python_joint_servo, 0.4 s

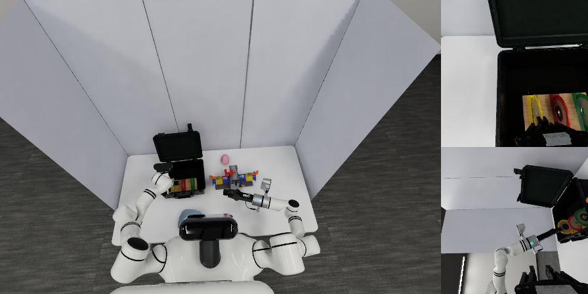R joints 8 106 -94 -56 126 81 -25, 323 -70 302, 29 96 0, 0 0 -100, 25. L joints -44 -101 112 62 147 66 -216, 468 244 116, 37 4 -93, 9 -100 0, 3. Camera -125 -44 1376, 56 -1 -83, -4 -100 -2
right.servo_j([0.134, 1.850, -1.633, -0.982, 2.202, 1.421, -0.442])
right.gripper.move(0.025)
left.servo_j([-0.760, -1.764, 1.949, 1.089, 2.572, 1.144, -3.773])
left.gripper.move(0.003)

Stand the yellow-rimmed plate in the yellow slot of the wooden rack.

right.gripper.move(0.026)
left.servo_j([-0.760, -1.793, 1.960, 1.016, 2.584, 1.079, -3.756])
left.gripper.move(0.000)
